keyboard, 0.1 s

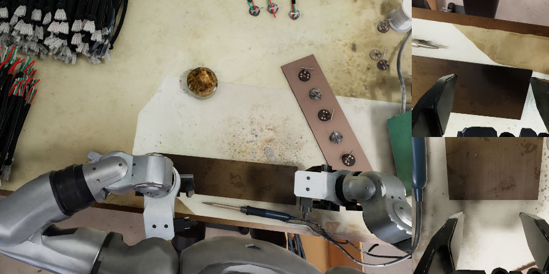R 211 593 4, -28 96 2, 11 1 99, 54. L -79 555 -5, 0 99 -16, -100 0 1, 69. Camera 610, -1 98 19, 100 1 0

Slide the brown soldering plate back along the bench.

R> x1 L> s2 e1 x1
